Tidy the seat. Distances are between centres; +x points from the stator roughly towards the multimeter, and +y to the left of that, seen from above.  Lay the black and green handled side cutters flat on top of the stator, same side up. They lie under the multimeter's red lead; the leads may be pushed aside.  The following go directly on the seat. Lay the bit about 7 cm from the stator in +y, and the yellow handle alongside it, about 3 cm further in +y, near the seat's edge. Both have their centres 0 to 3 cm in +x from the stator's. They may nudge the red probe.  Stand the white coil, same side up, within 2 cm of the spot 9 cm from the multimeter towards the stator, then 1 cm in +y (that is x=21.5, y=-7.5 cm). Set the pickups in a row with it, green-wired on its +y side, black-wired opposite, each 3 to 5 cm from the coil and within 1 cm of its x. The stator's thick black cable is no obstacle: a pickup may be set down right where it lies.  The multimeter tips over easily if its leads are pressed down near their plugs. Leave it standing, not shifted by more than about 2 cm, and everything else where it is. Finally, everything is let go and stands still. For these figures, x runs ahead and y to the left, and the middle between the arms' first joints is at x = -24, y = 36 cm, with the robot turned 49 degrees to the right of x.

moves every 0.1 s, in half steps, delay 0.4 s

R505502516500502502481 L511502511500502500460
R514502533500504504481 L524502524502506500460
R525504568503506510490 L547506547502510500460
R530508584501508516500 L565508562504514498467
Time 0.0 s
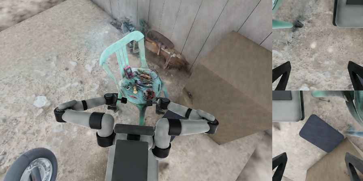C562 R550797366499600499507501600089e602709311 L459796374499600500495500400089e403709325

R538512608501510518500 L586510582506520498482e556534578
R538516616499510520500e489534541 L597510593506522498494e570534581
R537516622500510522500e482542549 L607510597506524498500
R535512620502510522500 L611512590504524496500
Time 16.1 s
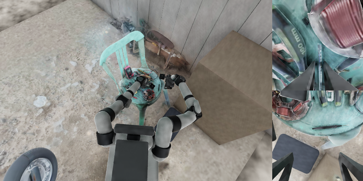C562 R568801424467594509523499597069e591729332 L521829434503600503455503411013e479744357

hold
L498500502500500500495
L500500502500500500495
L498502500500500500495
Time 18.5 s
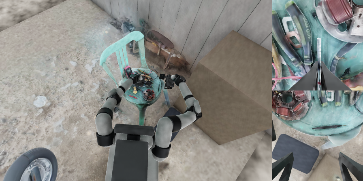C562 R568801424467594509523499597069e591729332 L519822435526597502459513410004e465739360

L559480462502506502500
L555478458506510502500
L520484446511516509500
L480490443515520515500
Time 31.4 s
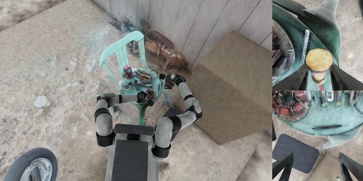C562 R568801424467594509523499597069e591729332 L516826396490599508443501418033e449740356

L498502500500500500507
hold
hold
hold
R486502507500500502500 L496490502
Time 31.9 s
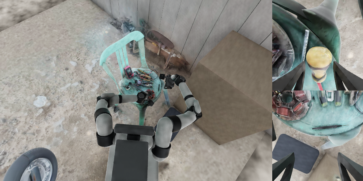C562 R568801424467594509523499597066e591729333 L516826396490599508443501418043e449740356

R473506512500502504500 L494480504
R440510526503504508500 L494472504
R421512538503506510500 L490470507
R397518548505506512500 L490464501
R385520552505506512500 L494454498
R389520548503506512500 L477442488496496498500
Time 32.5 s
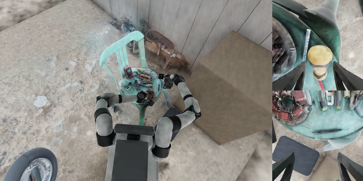C562 R565801426465593509524500597066e589730334 L516825397490599509442502418043e448739356

R399516543503506512500 L456434477494494498500
R417520538505506510500 L425450465494490498500
R424526536503506508500 L409462462494488496500
R447542522500504506500 L392470450491486493500
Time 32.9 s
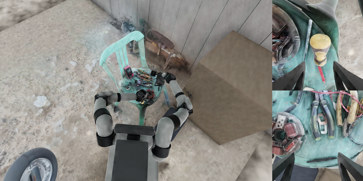C562 R543805436457590513528500596066e578736342 L515815397491599509442503419043e443733356

R465546513 L380470442493484492500
R484540503 L384472446494484494500
R496530500 L394474453494486494500
R500512504 L419478460494490494500
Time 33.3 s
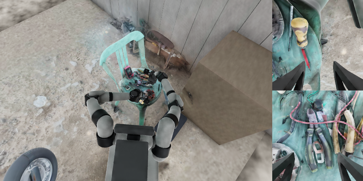C562 R529810442453587516532500595066e567741348 L500806388495600505446501416043e429725350

R502502504 L433482465496492494500
R494496504 L456486479498494496500
R498498502 L473490484
R496498502 L487494491
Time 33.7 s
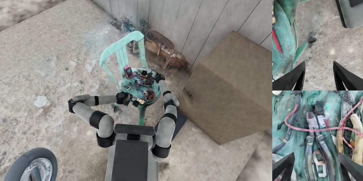C562 R528817442453587516533501595066e562743350 L480801378499600501454500411043e412716338

R498498502 L499496492e502486496
L502498496e504488502
hold
hold
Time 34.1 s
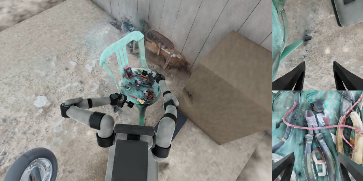C562 R528817443453587516533501595066e561743350 L474800375500600501456500410043e407712331

R496498502
hold
hold
hold
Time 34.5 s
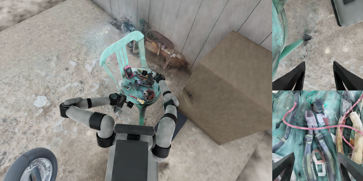C562 R528817443453587516533500595066e561743350 L473799375500600501456501410043e407710331

R498520500502500500504
R496536500
R498538496
R498532496
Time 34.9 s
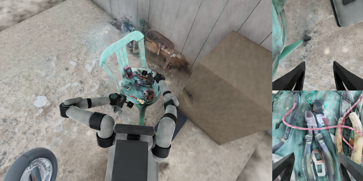C562 R528816443453587516533500595066e561743350 L473799375500600500456500410043e407710331

R498524502
R496520502
R494522496
R496518496
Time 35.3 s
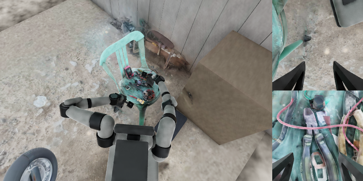C562 R527822443453587517532499595068e558744350 L473799375501600500456500410043e407710331

R498514496
R498512498
R498514498
R498516494
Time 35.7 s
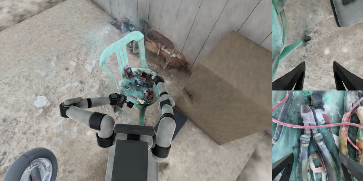C562 R527826443453586518533499595068e554745352 L473799375501600500456500410043e407710331

R495516492
R497510492
R498506494
R496502496
